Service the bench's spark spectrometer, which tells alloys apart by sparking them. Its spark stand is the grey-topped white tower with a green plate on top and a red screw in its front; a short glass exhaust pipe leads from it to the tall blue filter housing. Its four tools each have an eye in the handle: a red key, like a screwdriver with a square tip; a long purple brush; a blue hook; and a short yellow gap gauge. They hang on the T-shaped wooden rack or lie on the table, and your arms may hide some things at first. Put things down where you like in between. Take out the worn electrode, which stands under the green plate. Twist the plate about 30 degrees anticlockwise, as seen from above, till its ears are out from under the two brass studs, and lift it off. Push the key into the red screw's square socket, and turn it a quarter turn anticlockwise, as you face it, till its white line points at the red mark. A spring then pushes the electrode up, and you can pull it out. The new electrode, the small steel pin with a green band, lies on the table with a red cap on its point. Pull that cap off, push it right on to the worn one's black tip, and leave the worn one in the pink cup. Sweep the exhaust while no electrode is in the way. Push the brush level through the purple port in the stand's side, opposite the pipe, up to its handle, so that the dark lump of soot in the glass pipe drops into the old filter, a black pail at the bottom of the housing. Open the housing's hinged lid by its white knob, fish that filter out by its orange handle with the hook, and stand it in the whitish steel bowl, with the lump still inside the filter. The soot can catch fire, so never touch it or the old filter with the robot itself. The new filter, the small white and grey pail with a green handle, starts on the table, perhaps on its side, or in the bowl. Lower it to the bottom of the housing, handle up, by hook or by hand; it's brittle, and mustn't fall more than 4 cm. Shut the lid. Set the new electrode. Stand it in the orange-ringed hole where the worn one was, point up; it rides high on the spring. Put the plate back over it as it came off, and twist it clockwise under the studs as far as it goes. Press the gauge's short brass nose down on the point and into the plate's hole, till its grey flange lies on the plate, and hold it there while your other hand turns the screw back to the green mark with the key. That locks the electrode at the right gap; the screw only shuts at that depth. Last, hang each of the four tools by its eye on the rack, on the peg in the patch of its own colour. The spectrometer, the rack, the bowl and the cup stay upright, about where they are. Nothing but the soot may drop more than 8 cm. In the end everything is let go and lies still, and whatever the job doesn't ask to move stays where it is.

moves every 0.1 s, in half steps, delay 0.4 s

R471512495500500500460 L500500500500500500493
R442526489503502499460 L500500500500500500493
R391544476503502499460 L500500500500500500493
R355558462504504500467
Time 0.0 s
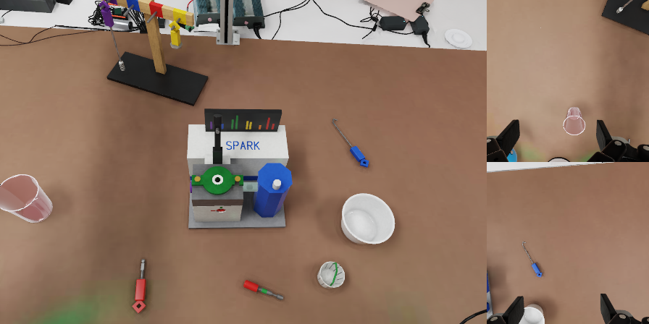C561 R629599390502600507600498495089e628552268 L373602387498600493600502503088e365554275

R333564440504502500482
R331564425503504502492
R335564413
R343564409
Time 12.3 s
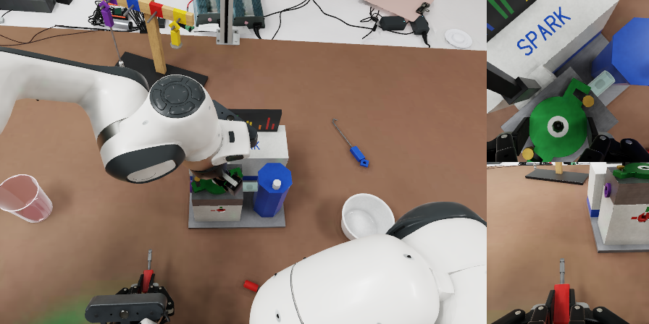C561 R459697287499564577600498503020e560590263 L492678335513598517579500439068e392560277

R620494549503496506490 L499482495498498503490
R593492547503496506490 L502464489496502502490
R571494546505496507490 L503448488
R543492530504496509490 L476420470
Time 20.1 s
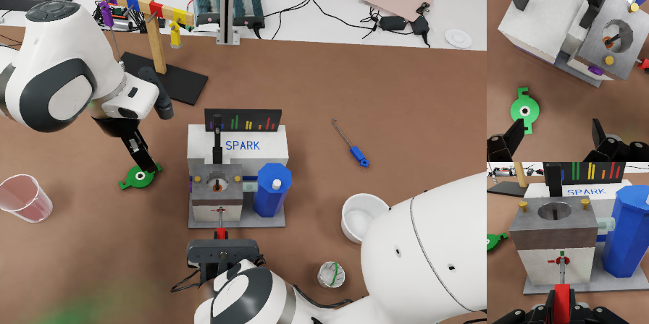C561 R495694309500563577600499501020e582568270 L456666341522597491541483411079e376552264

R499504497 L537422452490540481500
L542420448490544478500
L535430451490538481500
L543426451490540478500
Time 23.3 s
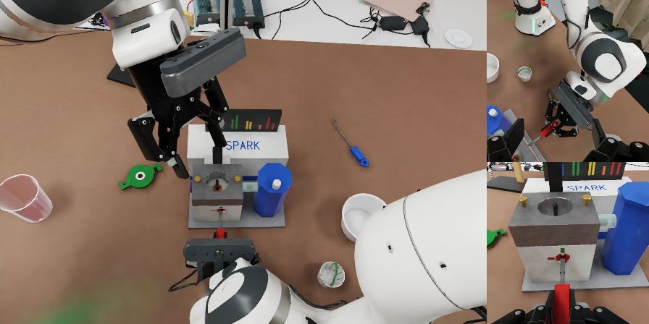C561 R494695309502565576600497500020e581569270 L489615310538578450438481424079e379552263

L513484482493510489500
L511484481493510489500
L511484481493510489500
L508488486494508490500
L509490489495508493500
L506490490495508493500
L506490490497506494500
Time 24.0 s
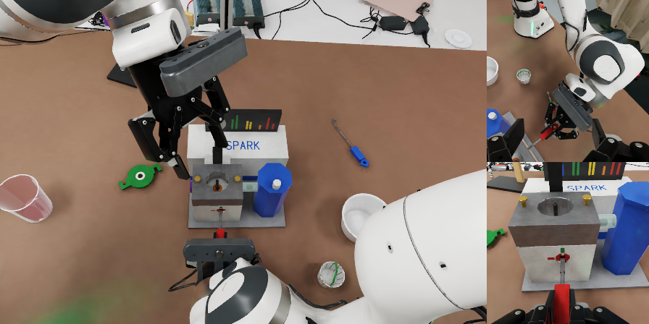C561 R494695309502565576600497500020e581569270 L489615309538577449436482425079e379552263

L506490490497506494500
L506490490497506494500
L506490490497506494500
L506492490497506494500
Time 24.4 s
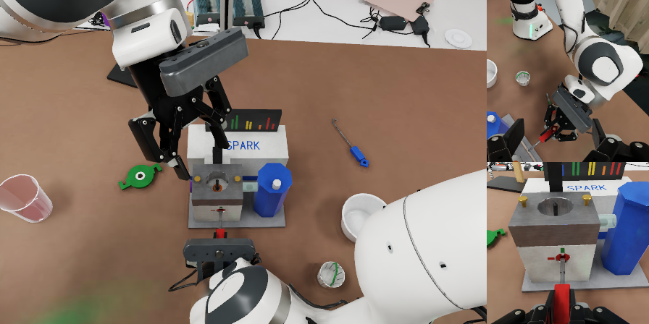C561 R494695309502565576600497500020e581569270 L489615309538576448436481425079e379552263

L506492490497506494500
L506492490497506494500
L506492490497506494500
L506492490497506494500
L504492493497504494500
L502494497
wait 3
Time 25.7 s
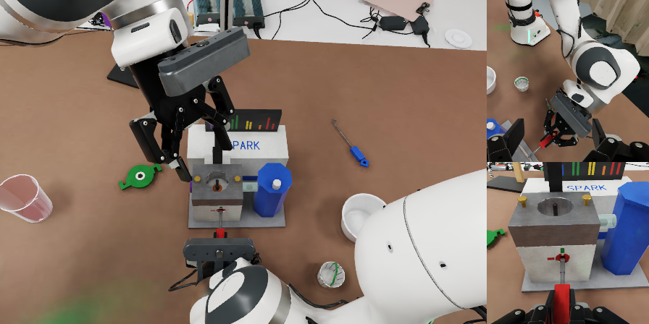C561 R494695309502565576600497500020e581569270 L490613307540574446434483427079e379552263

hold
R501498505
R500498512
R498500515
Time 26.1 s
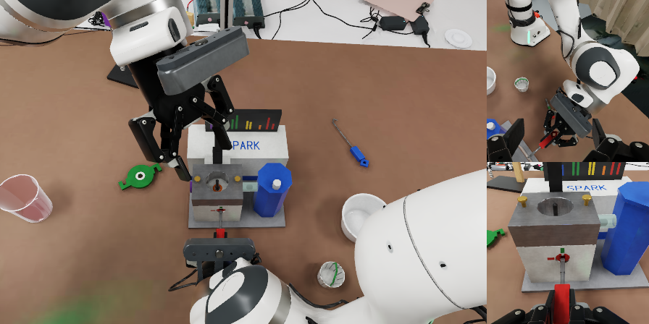C561 R494695309502565576600497500020e581569270 L490613307540574446434483427079e379552263

R497500517
R492500521502498501490
R488502528501496503490
R488502537
R487502543
R489502542
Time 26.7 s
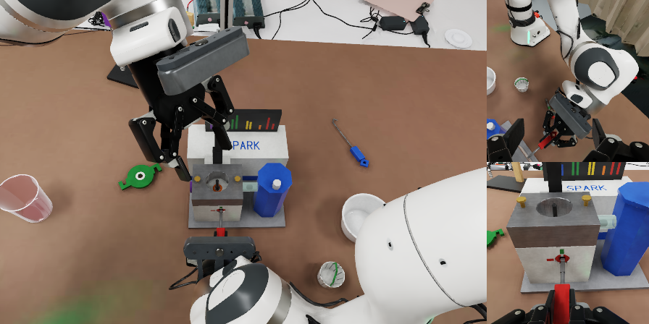C561 R495695310502565576600496500020e581569271 L490613307540574446434483427079e379552263

R488502544
R488502537503494502490
R488502528505494503490
R494500518504498500490
R500498512505500499490
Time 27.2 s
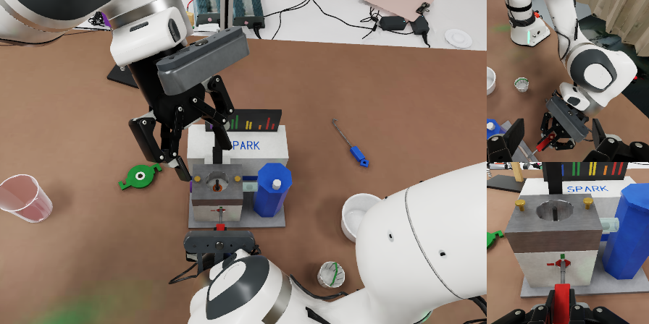C561 R494695313502566575600497500020e582569271 L490613307540574446434483427079e379552263

R501498510
R501498510
R501498510
R501498510
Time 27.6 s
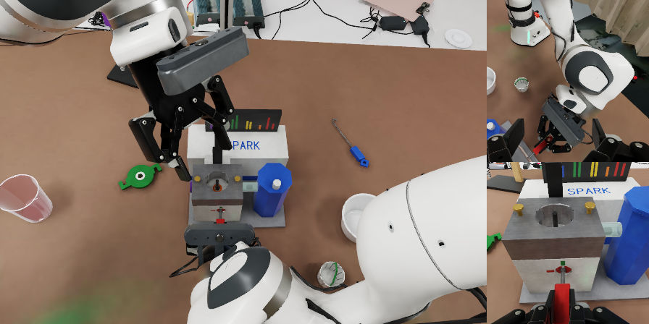C561 R494695315502566575600497501020e582569272 L490613307540574446434483427079e379552263

R501498510
R501498510
R501498510
R500498512
R500498512
R500498512
R500498512
R500498512
R500498512503502490490
R500500512503504483490
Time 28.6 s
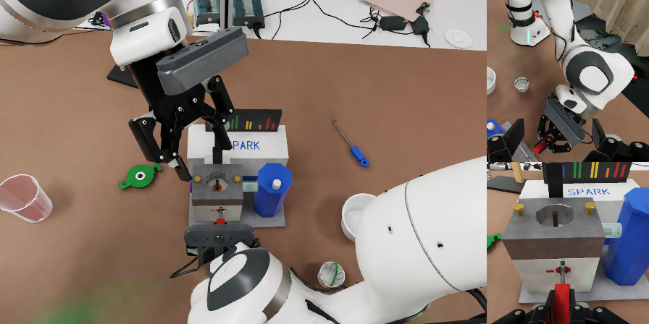C561 R494695315502566576600496501020e582569272 L490613307540574446434483427079e379552263

R499498513505504468490
R496498514504506458490
R495496516501508450490
R494496518503508446490
R494496518502508445490
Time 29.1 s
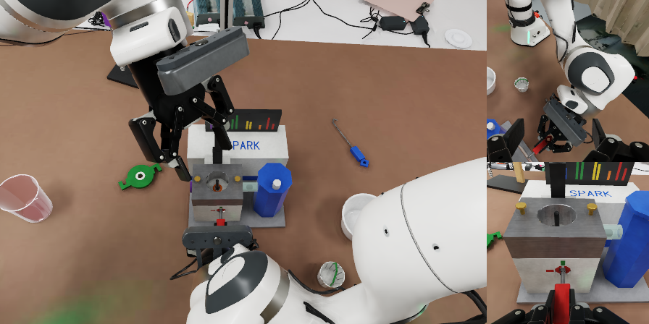C561 R494695315504564577600491502020e580570272 L490613307540574446434483427079e379552263

R494496518502508445490
R493496519502508445490
R493496519502508445490
R493496519502508445490
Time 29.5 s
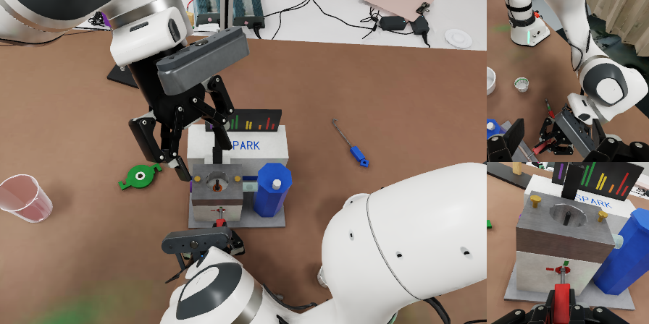C561 R495695315521558579593464502020e572577272 L490613307540574446434483427079e379552263

R492496521502508445490
R491496523503508446490
R489494526503508446490
R486494529503506446490
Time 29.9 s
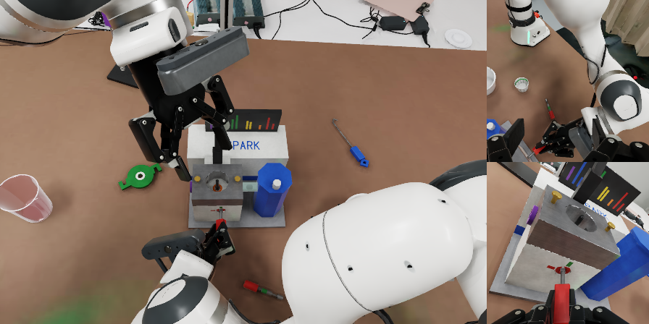C561 R495695315536549579579439501020e564587271 L490613307540574446434483427079e379552263

R485492530503504446490
R484492532503504446490
R484492532503504446490
R485492533503502446490
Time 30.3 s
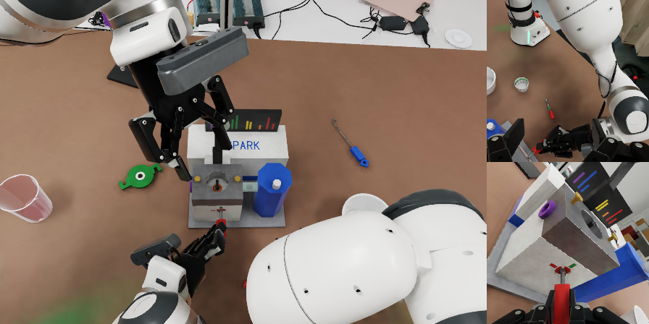C561 R494695315549535580559419499020e556600267 L490613307540574446434483427079e379552263

R485494533503500446490
R485494533503500446490
R485494533503500446490
R487494534502500448490
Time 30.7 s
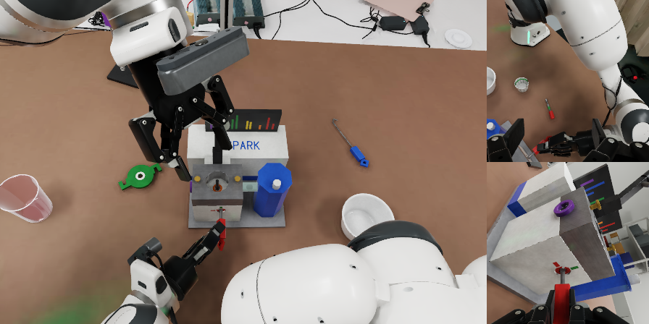C561 R494695315557522579536407500020e551611262 L490613307540574446434483427079e379552263

R487496534503500451490
R486496536503498460490
R486496536503498471490
R491498532500500484490
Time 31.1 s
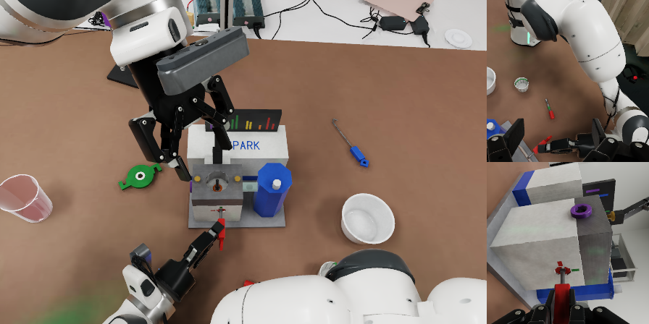C561 R494695315560505579509400500020e548625256 L490613307540574446434483427079e379552263

R494498526498500492490
R497500521
R500502516496500500490
R501502514
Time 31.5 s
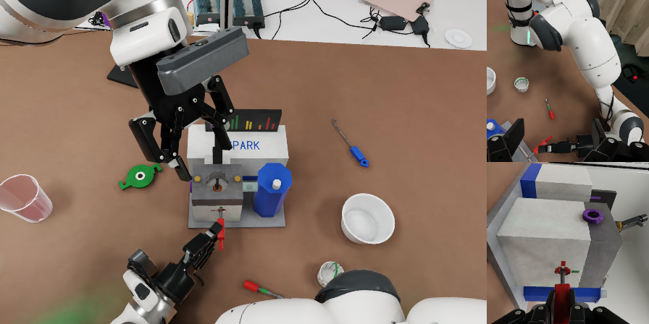C561 R494695315560492580488401499020e547636252 L490613307540574446434483427079e379552263

R501502514
R501502514
R501502514
R501502514
R501502514
R501502514
R501502514
R501502514
R505504507494502506527
R509508501491502511527
R501510487493504512527
R493512468495506513516
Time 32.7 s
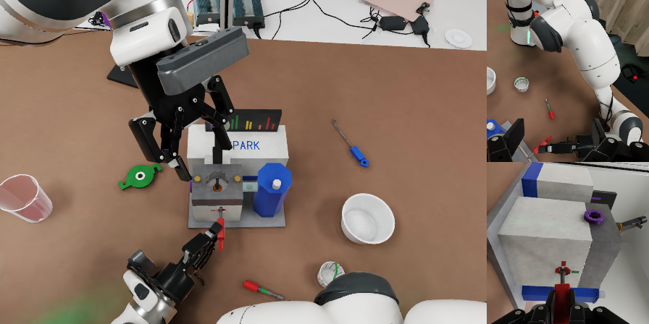C561 R494695315560491579486401500020e547638251 L490613307540574446434483427079e379552263

R472508444497502510500
R455504430500500507500
R448486421
R448470426e525618429
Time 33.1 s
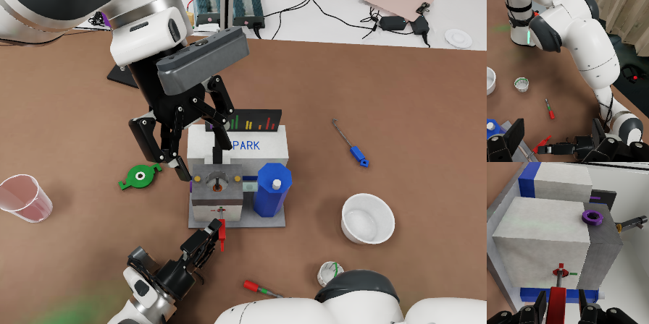C561 R494694316561492579487401500045e547638251 L490613307540574446434483427079e379552263

R466456436496498514500
R484452449489500526500
R495456469491502527500e545620450
R504462481497502526500e540588426
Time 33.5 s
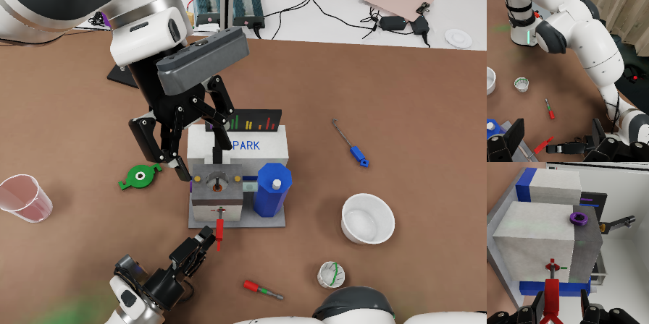C561 R488689307561492579488401499047e548646245 L490613307540574446434483427079e379552263

R512486488495502520500
R519510490490504517500e515486398
R515518495487504514500e505448404
R512520495488504509500e501442415
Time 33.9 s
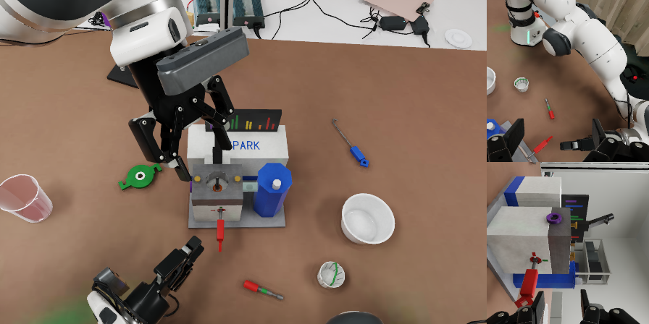C561 R484680302561497579495400500047e551654238 L490613307540574446434483427079e379552263

R511522497489504507500e498442432
R510522499489504507500e496450451
R509524501491504504500e498464468
R509524501492502502500
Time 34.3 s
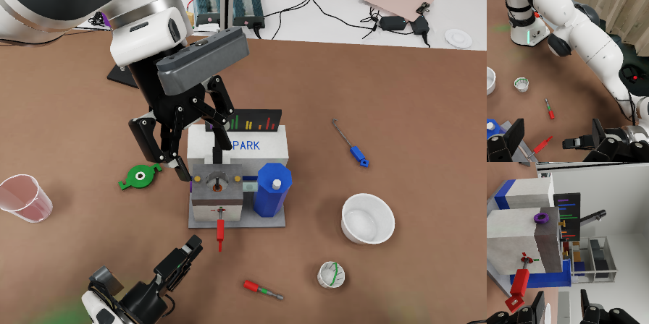C561 R484676300561501579502400500047e553658231 L490613307540574446434483427079e379552263

R504522500
R503518499
R501518498
R499516497
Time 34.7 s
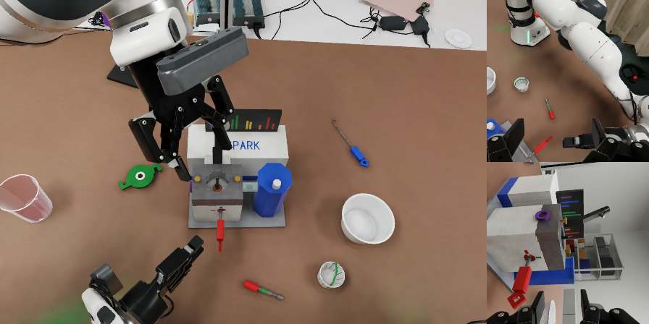C561 R485677300563506577505400504047e552652225 L490613307540574446434483427079e379552263

R499516497
R499514497
R499514497
R499514497
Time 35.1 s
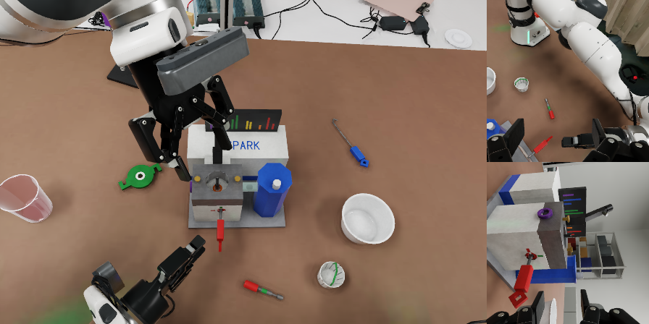C561 R486677300563506577505400504047e552652225 L490613307540574446434483427079e379552263

R498510499
R499506502
R500502507
R502498513
R504496514
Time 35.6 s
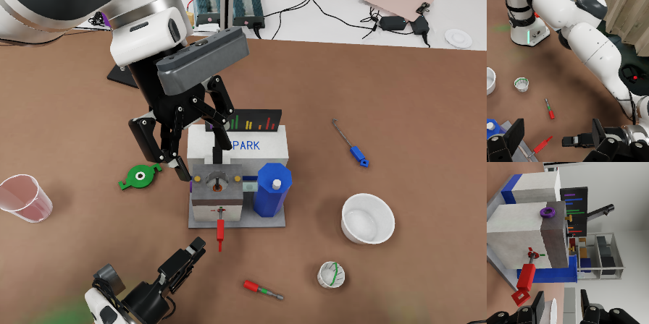C561 R486679300563505578504400504047e553652224 L490613307540574446434483427079e379552263

R504496514
R504496514
R502498513
R502498513
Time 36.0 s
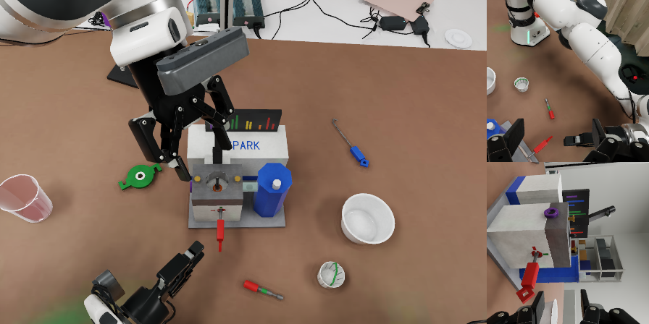C561 R485679299562505579504400504047e553653223 L490613307540574446434483427079e379552263

R502498513
R502498513
R501498510
R503498511
R495496509495500504500e496492502
R478490501495498509500e492482509
R454482492491492516500e485466521
R426472476489486523500e477446535
R400460461486480531500e471422550
R388448446487476534500e464400569
R391442446486476536500e465382588
R406436455491478532500e467370604
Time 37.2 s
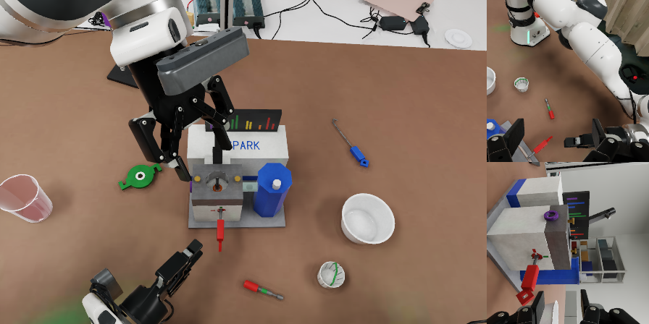C561 R482679298559509580507400506047e552650224 L490613307540574446434483427079e379552263

R438436471495482525500e475356615
R472454488498488520500e484346627
R506464501500494516500e493336635
R544460523504500509500e508332630
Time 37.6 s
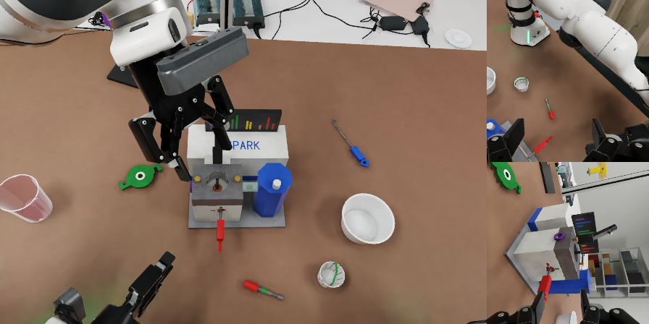C561 R469673290549523584521403514047e550642228 L490613307540574446434483427079e379552263

R582466543508508502500e522338621
R610478557510514499500e531348610
R625488563510516494500e539362597
R625492559510516494500e541376581
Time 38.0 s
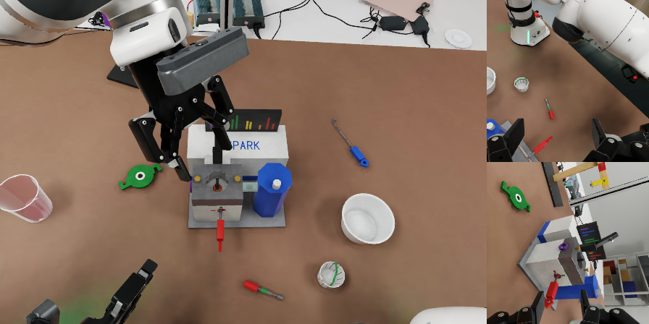C561 R464668286543532585532407519047e548625240 L490613307540574446434483427079e379552263

R614490550509514496500e540394563
R589488533508510498500e534414545
R562488517507504500500e527434529
R541488505
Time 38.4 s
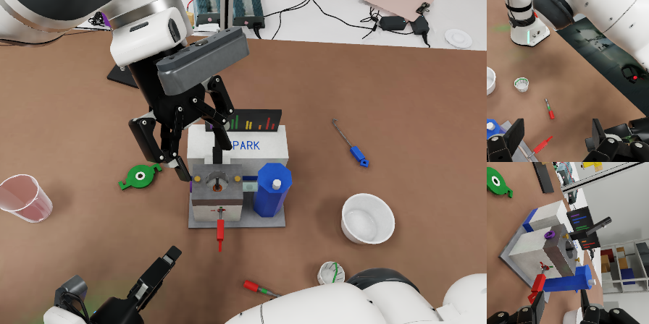C561 R478667294551530580532406515047e550611252 L490613307540574446434483427079e379552263

R529492498
R524494498
R523494500
R523494500
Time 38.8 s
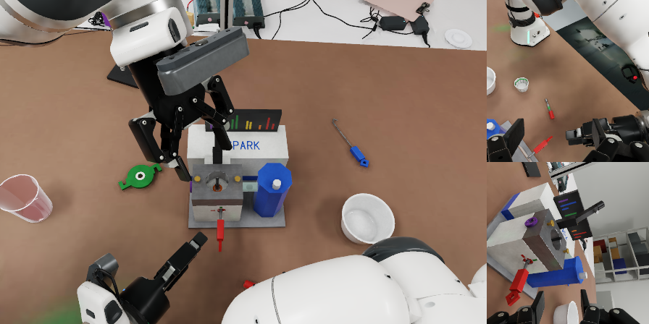C561 R486667298556527579531406511047e552604257 L490613307540574446434483427079e379552263

R521494500
R519498499
R519500499
R519502499
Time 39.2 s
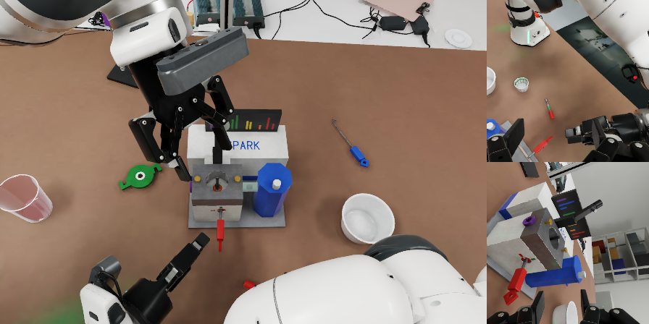C561 R486666298555527579532406510047e552603257 L490613307540574446434483427079e379552263

R519504499
R519502499
R519502499
R519502499
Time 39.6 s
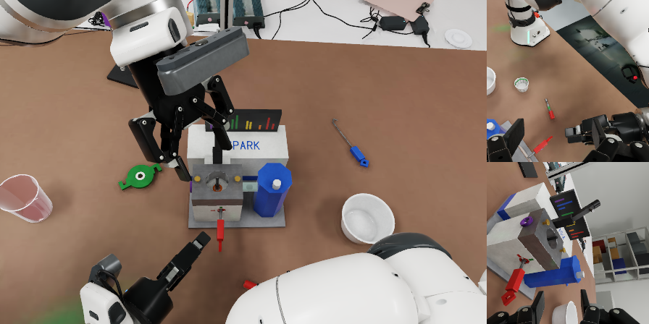C561 R487665298555527579532406510047e553601257 L490613307540574446434483427079e379552263

R519502499
R516502500
R516502500
R512502500
R508504498
R507504495
R507506495
R507506495
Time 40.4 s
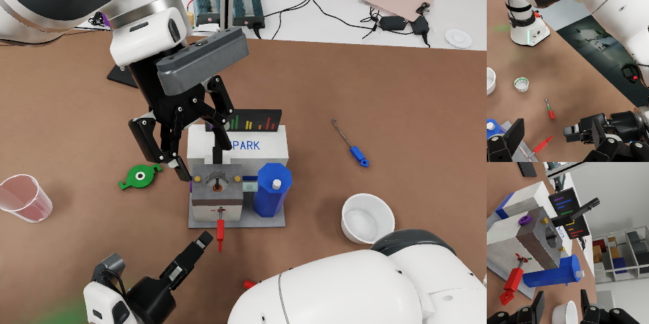C561 R488665298555527579533406509047e553600258 L490613307540574446434483427079e379552263

R506506497
R506504497
R506504497
R506504497
R532508477495500513500
R556512459489500531500
R586504439484502551500
R607486431482504566500
R630468432482506575500
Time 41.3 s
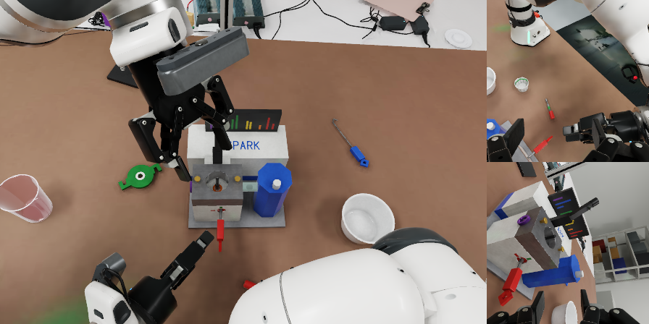C561 R488666298555528579533406509047e555598259 L490613307540574446434483427079e379552263

R646458439483508578500
R648456461485508570500
R642456483490508561500
R629458501492508553500
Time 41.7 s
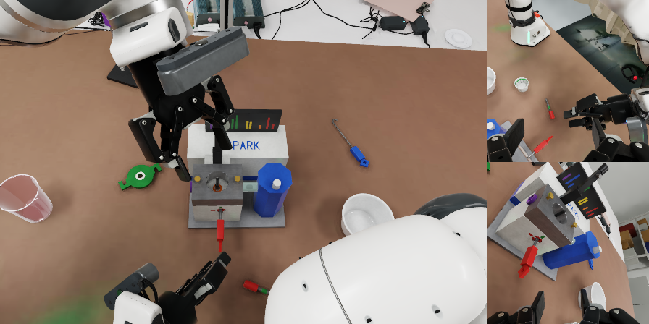C561 R498669286547554570562424517047e570579263 L490613307540574446434483427079e379552263

R615456509496510551500
R606450545490512557500
R602440580487516566500
R564444632484514563500
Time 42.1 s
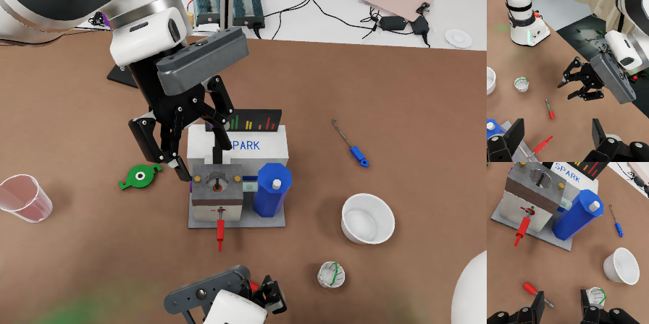C561 R514667278532576557585450519047e597557257 L490613307540574446434483427079e379552263

R528460659485510554500
R481482672489500531500
R442506675491492511500
R415528666496488500500
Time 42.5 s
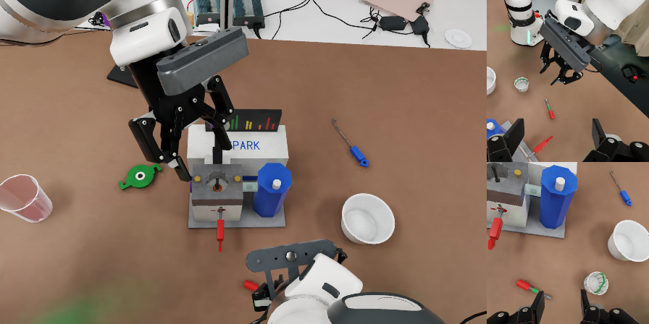C561 R532663287511589544598484507047e624551227 L490613307540574446434483427079e379552263

R396544659497488494500
R404562618495486493500
R416572581494488494500
R433568547496488495500
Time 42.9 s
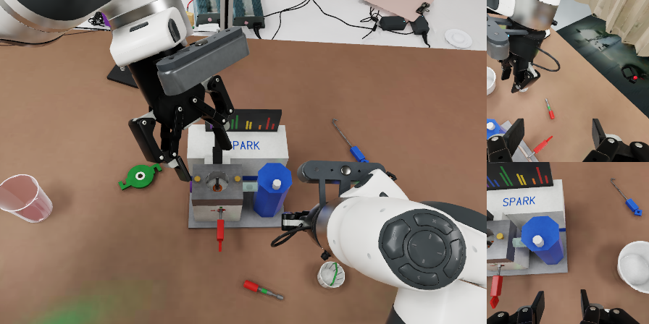C561 R535659314499590543600501501047e628551228 L490613307540574446434483427079e379552263

R448556530498488496500
R462530517504490498500
R477516512506494497500
R477508508506492497500
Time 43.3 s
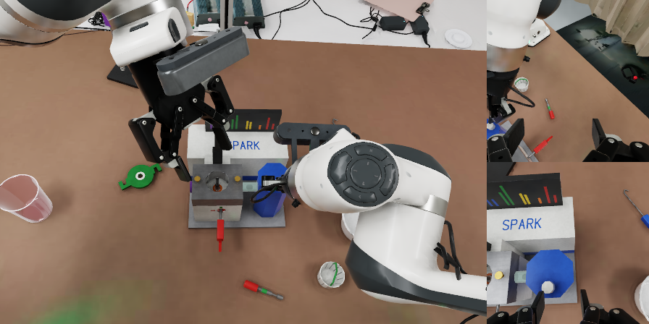C561 R528669329500592540600500501047e617549246 L490613307540574446434483427079e379552263

R476504505505490496500
R475502504505488496500
R475502504505488496500
R475502504505488496500
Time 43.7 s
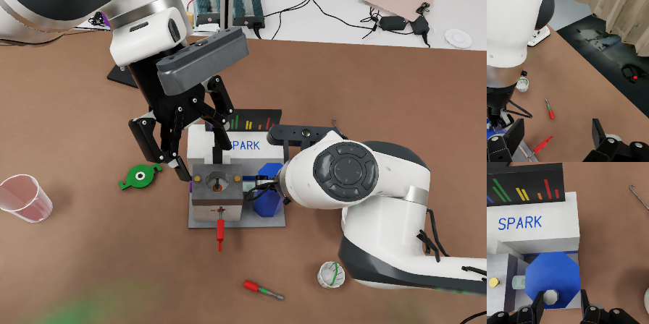C561 R527672331500592540600501500047e614550252 L490613307540574446434483427079e379552263

R475502504505488496500
R475502504505488496500
R475502504505488496500
R475502504505488496500
R475502504505488496500
R474504501502490497500
R477504500501494498500
R479502500
R485500503
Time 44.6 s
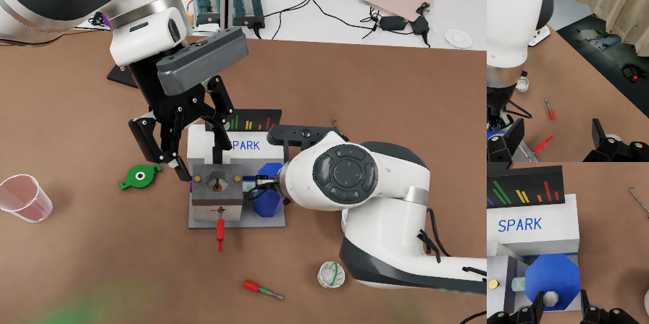C561 R527672331499591542600500501047e614550252 L490613307540574446434483427079e379552263

R487498502
R487498502
R487498502
R487498502
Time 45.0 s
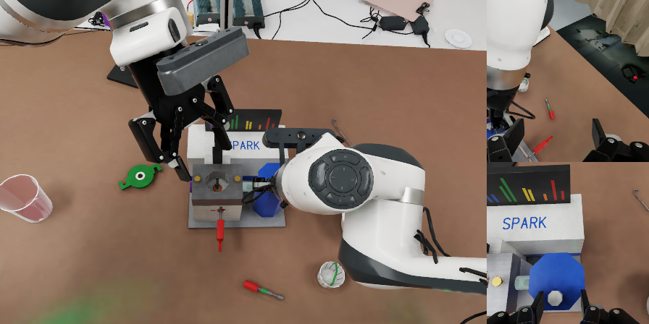C561 R526673331499591542600499503047e614550253 L490613307540574446434483427079e379552263

R487498502
R487498502
R490500501
R493500500
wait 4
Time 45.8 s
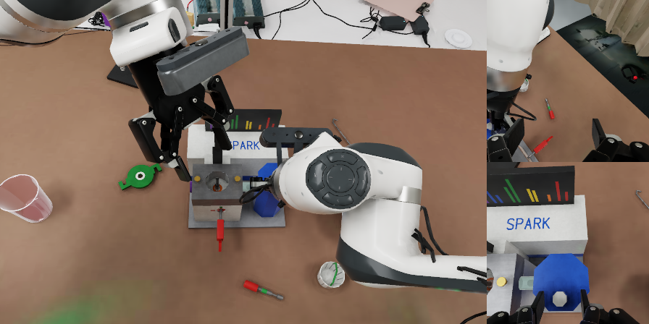C561 R524673331498591542600500504047e613550254 L490613307540574446434483427079e379552263

hold
R503500499499500497460
R504500500499500497460
R504500500499500497460
R503500499499500497472
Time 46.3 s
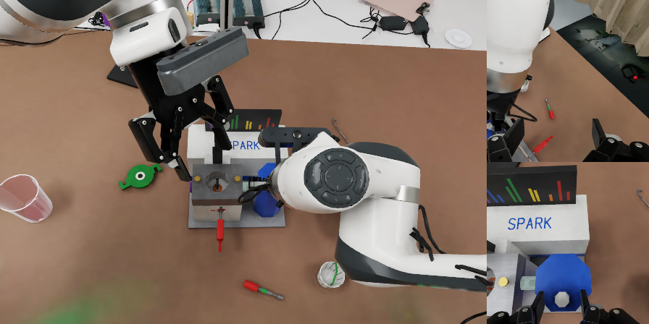C561 R524673331498591542600500504047e613551254 L490613307540574446434483427079e379552263

R503500499499500497484
R503500499499500497484
R503500499499500497484
hold
